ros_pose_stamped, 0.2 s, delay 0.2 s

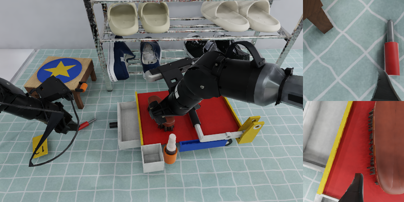R 341 -2 145, 38 19 -90, 45 -89 0, 73. L 379 297 59, 33 -34 -88, -74 -67 -2, 40. Camera 6 48 538, 69 0 -72, -1 -100 -1
right_pose: {position: {x: 0.3408, y: -0.0018, z: 0.1446}, orientation: {x: -0.949, y: -0.224, z: -0.215, w: 0.051}}
right_gripper: {position: 0.0727}
left_pose: {position: {x: 0.3792, y: 0.2970, z: 0.0585}, orientation: {x: 0.885, y: -0.397, z: 0.224, w: 0.090}}
left_gripper: {position: 0.0401}

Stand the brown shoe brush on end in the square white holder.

right_pose: {position: {x: 0.3408, y: -0.0018, z: 0.1447}, orientation: {x: -0.949, y: -0.224, z: -0.215, w: 0.052}}
right_gripper: {position: 0.0725}
left_pose: {position: {x: 0.3773, y: 0.2961, z: 0.0566}, orientation: {x: 0.886, y: -0.396, z: 0.223, w: 0.091}}
left_gripper: {position: 0.0402}
